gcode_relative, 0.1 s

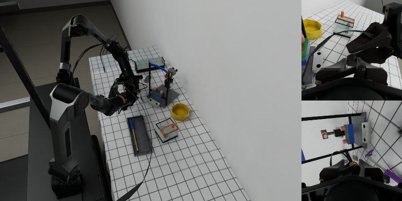R 344 47 105, 71 59 -39, -39 -12 -91, 33. L 342 73 100, 14 -86 -49, -92 -30 26, 21. Camera 199 -694 836, 20 67 -72, 96 -28 0

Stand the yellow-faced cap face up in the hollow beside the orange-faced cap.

T1 G91 G1 X-0.2 Y-0.3 Z0.0 A0.0 B0.0 C0.0 S34.5
T2 G91 G1 X0.0 Y0.0 Z0.0 A0.0 B0.0 C0.0 S0.0
